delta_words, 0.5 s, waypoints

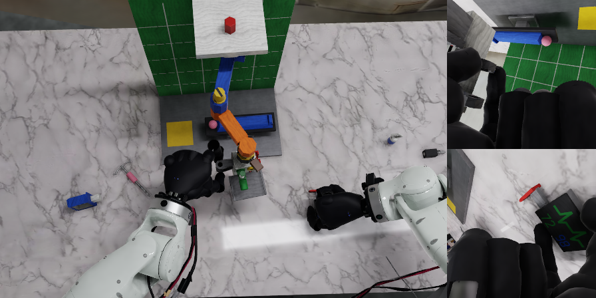R 237 1105 193, -4 98 18, 100 3 6, 41, tips -24 -127 201, -10 -176 195, -30 -137 94, -13 -136 82, 2 -128 80. L -5 964 253, 74 65 16, -18 -4 98, 16, tips -27 154 183, -18 167 177, -29 139 86, -18 136 76, 1 130 70. Camera 1124, 0 96 29, 100 0 0

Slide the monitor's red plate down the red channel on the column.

R left 1 up 35 tipaway 0 close 41t500500500 L right 0 tipaway 0 close 16t499500500i500500500
